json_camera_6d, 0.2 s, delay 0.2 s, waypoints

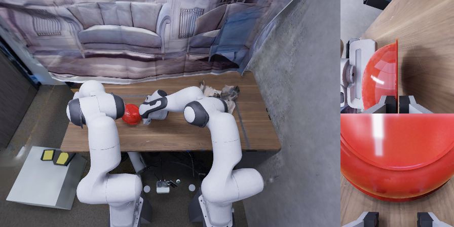R -190 15 1307, -50 49 71, -3 -83 55, 39. L -355 -20 1244, 84 29 46, -54 48 69, 3. Camera 1124, 0 -56 -83
{"right": {"position": [-0.190, 0.015, 1.307], "rotation": [-0.865, -0.257, -0.432, -0.030, -0.832, 0.555], "gripper": 0.039}, "left": {"position": [-0.355, -0.020, 1.244], "rotation": [0.027, 0.827, -0.561, -0.545, 0.483, 0.685], "gripper": 0.003}}

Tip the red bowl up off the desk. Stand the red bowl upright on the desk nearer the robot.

{"right": {"position": [-0.192, 0.016, 1.307], "rotation": [-0.864, -0.257, -0.432, -0.030, -0.831, 0.556], "gripper": 0.040}, "left": {"position": [-0.354, -0.019, 1.244], "rotation": [0.028, 0.830, -0.557, -0.545, 0.480, 0.688], "gripper": 0.000}}
